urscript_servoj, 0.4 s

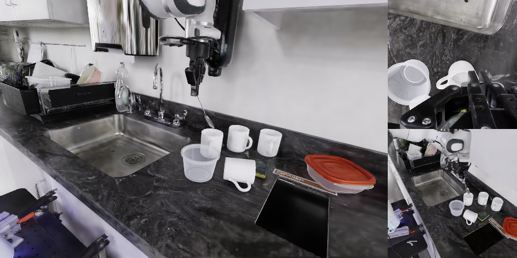R joints -3 9 -8 -105 1 114 67, 596 -108 368, 1 0 -100, 98 19 1, 10. Camera 13 -471 497, 80 48 -36, 54 -84 7
servoj([-0.0531, 0.1536, -0.1363, -1.8312, 0.0204, 1.9980, 1.1645])
rq_move(227)

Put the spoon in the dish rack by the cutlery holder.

servoj([-0.0544, 0.1709, -0.1366, -1.8055, 0.0251, 1.9765, 1.1666])
rq_move(255)
